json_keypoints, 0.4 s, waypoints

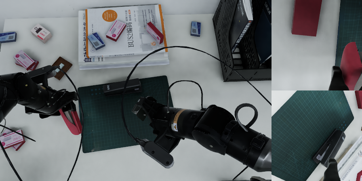R 196 -43 202, 36 50 -79, 40 68 62, 56. L 255 178 102, 11 -25 -96, 14 -95 26, 41. Camera -3 -10 854, 38 -2 -93, -3 -100 0
{"right": {"points": [153.0, -103.2, 296.5, 181.1, -68.9, 178.8, 211.6, -17.7, 225.3]}, "left": {"points": [242.1, 207.6, 217.8, 259.7, 148.6, 110.4, 250.9, 206.8, 94.3]}}

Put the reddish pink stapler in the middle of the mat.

{"right": {"points": [153.3, -102.9, 296.3, 181.4, -68.4, 178.8, 211.4, -18.0, 224.3]}, "left": {"points": [230.5, 198.3, 226.3, 256.5, 128.2, 129.2, 227.9, 163.9, 108.7]}}
